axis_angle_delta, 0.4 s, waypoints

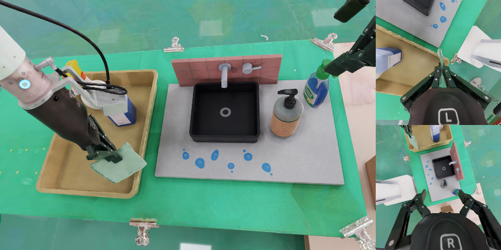R 435 -124 377, 11 42 -90, 97 -24 1, 96. L 318 290 165, -12 -17 -98, -86 -47 19, 5. Camera 142 -2 700, 43 22 -88, 11 -98 -19

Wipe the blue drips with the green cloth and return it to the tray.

right position: 0.0 0.0 0.0; gripper: 9.6
left position: 1.2 -12.0 0.1; rotation: -0.24 0.23 0.94 29.0; gripper: 0.0
